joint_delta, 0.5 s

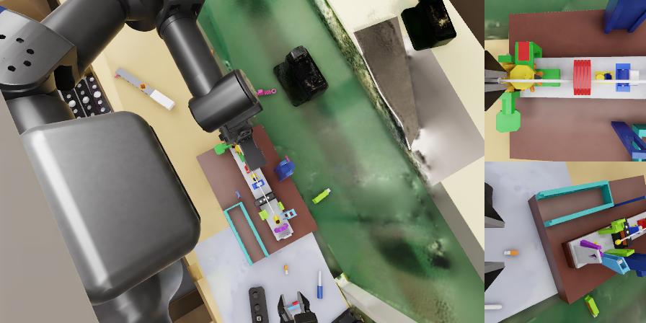R joints -16 -101 77 -119 -34 -8 16, 199 -329 150, 21 55 -81, 94 -35 0, 37. L joints -63 40 -93 -130 38 89 -21, 278 135 142, -2 1 -100, -100 3 2, 7. Camera 192 -67 973, 8 16 -98, 88 -48 0

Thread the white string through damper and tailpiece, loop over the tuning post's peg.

R500500500500500500500499 L475443504553642503618493
